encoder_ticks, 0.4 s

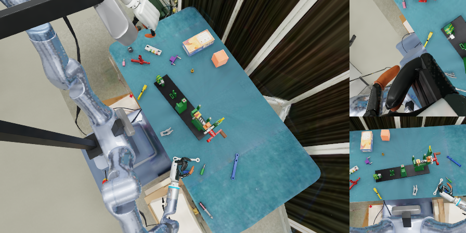R joints -13 -94 40 -57 0 -74 -257, 264 -294 72, 83 -24 -51, 11 96 -27, 27, tips -37 94 114, -58 117 140, -43 77 79, -57 76 66, -73 78 56. L joints -135 -20 72 -77 155 67 -97, 334 306 402, -52 0 -86, 70 -57 -43, 29, tips 13 93 120, 35 125 142, 30 83 80, 44 81 69, 59 84 56. Camera 197 -224 1051, 12 20 -97, 87 -50 0
1899,978,2501,1405,2050,1207,-873,27,-37,94,114,-58,117,140,-43,77,79,-57,76,66,-73,78,56,518,1821,2869,1175,3808,2813,942,29,13,93,120,35,125,142,30,83,80,44,81,69,59,84,56

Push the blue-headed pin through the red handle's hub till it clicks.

1819,995,2471,1313,2111,1259,-760,26,-37,94,114,-58,117,139,-43,77,79,-57,76,66,-73,78,56,518,1821,2869,1175,3808,2813,942,33,13,94,120,35,124,141,30,83,80,44,81,69,59,84,56
